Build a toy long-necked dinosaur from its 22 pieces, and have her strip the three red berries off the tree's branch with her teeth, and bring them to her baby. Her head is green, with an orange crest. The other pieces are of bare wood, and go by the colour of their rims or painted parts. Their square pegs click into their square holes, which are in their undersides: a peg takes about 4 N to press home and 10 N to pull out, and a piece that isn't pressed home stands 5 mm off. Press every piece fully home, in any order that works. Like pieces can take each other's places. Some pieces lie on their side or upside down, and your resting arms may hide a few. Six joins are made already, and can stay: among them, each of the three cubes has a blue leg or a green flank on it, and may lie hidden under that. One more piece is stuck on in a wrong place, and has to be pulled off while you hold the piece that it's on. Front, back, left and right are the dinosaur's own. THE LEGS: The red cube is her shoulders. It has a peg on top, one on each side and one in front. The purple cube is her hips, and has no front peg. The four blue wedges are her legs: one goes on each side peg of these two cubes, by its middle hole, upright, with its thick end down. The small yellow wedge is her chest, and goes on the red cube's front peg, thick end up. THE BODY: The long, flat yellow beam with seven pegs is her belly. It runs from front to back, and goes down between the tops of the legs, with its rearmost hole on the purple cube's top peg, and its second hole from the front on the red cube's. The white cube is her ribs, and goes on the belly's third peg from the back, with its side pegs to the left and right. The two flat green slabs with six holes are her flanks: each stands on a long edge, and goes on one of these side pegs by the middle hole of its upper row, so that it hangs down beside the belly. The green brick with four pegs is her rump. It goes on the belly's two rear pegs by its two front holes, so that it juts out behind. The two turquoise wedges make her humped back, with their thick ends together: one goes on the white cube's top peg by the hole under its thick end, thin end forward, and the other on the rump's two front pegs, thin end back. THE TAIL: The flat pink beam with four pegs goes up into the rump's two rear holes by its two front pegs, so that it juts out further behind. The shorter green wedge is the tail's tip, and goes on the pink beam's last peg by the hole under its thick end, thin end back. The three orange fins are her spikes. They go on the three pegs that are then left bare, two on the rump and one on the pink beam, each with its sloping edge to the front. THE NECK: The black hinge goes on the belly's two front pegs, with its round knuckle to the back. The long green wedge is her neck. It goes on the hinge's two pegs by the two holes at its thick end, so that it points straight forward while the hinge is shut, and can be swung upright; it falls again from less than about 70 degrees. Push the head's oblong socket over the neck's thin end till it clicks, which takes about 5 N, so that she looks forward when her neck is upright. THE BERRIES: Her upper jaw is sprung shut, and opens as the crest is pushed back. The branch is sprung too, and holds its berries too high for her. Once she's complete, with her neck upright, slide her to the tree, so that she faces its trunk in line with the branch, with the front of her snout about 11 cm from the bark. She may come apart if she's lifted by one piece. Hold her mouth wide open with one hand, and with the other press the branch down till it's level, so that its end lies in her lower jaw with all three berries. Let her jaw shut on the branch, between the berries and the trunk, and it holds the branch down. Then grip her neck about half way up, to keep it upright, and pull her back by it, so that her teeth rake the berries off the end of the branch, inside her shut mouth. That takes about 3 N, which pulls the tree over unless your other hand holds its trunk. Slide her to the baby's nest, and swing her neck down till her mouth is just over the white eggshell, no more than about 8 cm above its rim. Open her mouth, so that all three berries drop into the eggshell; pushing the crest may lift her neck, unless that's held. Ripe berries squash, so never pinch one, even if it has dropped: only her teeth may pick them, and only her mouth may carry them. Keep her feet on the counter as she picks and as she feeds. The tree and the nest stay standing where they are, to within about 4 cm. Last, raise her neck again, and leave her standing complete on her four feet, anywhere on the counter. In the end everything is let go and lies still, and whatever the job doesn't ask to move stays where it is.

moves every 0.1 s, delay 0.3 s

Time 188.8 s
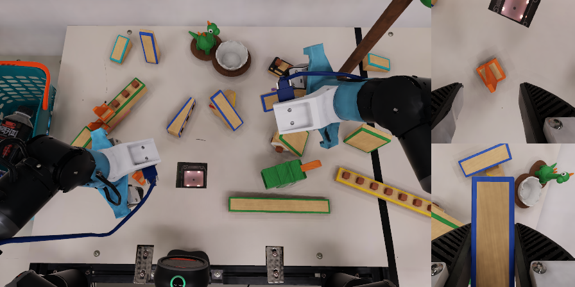C573 R532631314466584542471448580031 L455662278509599513542508409056

L501500503501474493500
L501500503502474493500
L502498503502482495500
L502497503502491497500
L502496504502497498500
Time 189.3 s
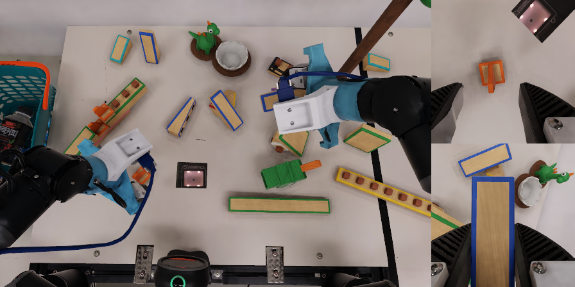C573 R532631314466584542471448580031 L456664278510598516571504430056

L501495503
L501495503
L501496503
L501496503
L501496503
L501496503
L501496503
L501496503
L501497502
L500498501
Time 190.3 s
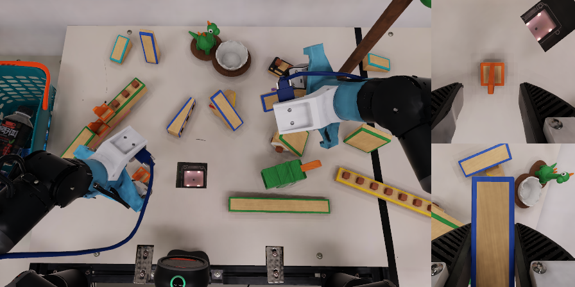C573 R532631314466584542471448580031 L456664278511598518576503435056

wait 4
L502508503
L504515504
L504520504
L504520503
L503515501
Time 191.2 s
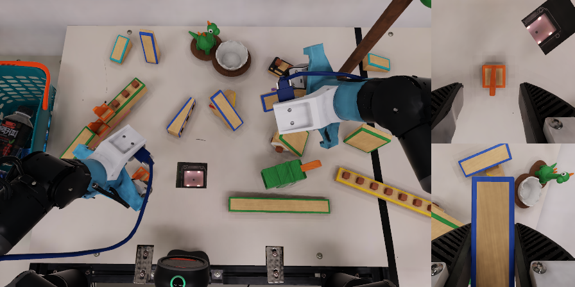C573 R532631314466584542471448580031 L457664280512597520577504436056

L503513500
L503512500
L503513500
L503513499
L503513499
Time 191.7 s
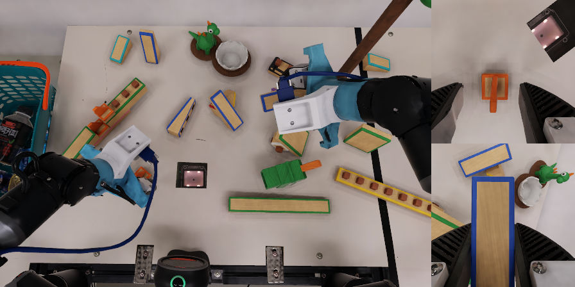C573 R532631314466584542471448580031 L457670281512597520577504437056

L503512499
L502509498
L502506497
L502504497498501501460
L502504497498501501460
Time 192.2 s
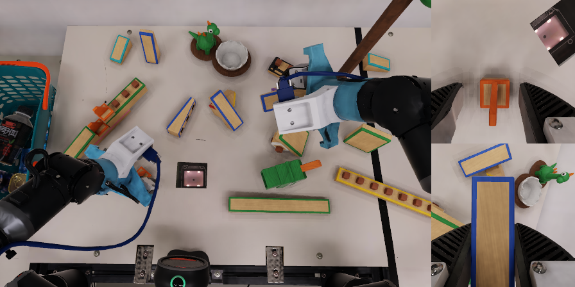C573 R532631314466584542471448580031 L458673282512597520577504437056

L501504497498501501460
L501504497499501501471
L501504497499501501471
L501504497498501501471
L501504498
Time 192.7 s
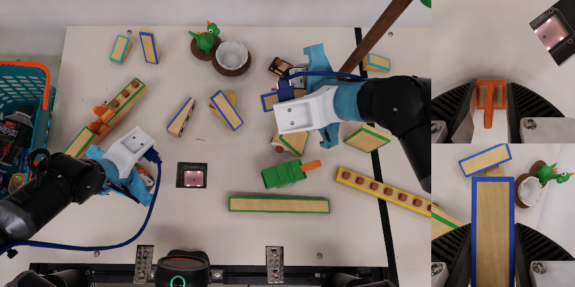C573 R532631314466584542471448580031 L458673282512597520577504436029

L501504497
L501504497
L501504497
L501504497
L501504498
L501504498
L501503498
L501503497
L500503497
L500504497
L500504497
L500503497
L500492497
L500481497
L497467507500500503490
L494456519503500504490
L489451531506500506490
L485450537506499507490
L481454543507499508490
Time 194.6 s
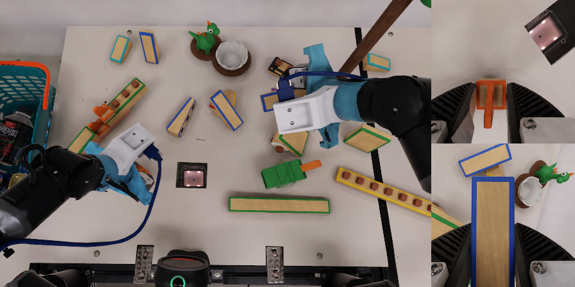C573 R532631314466584542471448580031 L458666284510598519576505435029

L478460546506499510490
L479475545506499510490
L480486541505500510490
L483494535504500509490
L486497525503500507490
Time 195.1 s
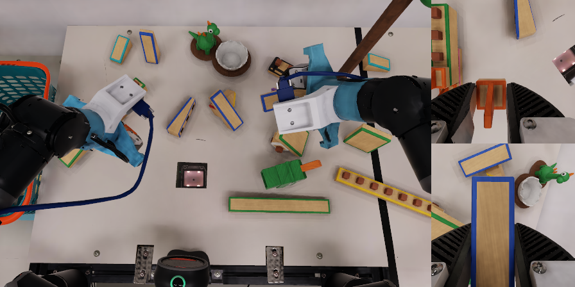C573 R532631314466584542471448580031 L453648303501595530576519437029

L489501520503500505490
L490504517503499504490
L492505517503499503490
L494504517503500503490
L495502515503499502490
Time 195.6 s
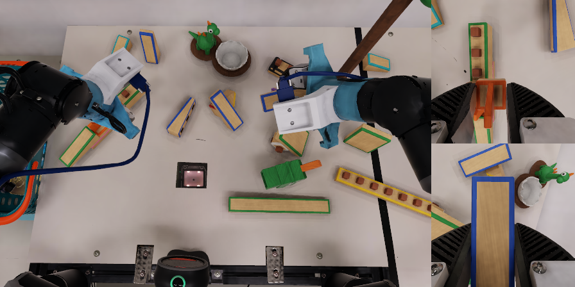C573 R532631314466584542471448580031 L448649313493594533573527437029

L495500514504499501490
L495500513504499501490
L495500513504499501490
L495501512503499501490
L496500509
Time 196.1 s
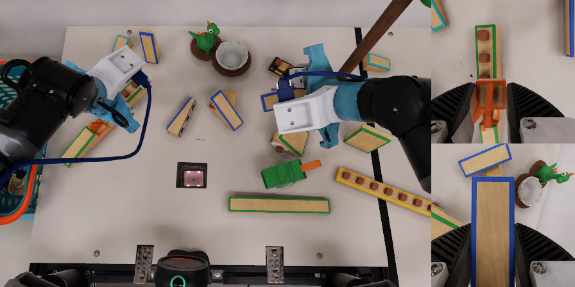C573 R532631314466584542471448580031 L447651317490593535572531438029

L497498507
L497497506
L497496506
L498496505
L498496505
